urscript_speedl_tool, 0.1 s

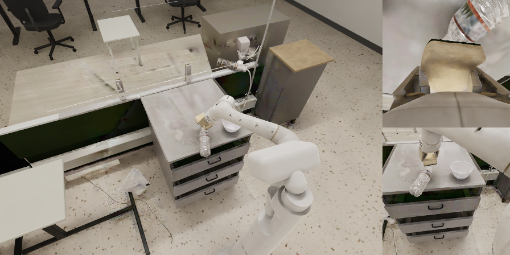R 86 1029 933, -35 86 37, -73 0 -69, 70. Camera 1138, 0 76 65, 100 0 0

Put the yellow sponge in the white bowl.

speedl(in_tool([0.054, -0.087, -0.025, 0.09, -0.01, 0.10]), a=5)
rq_move(210)
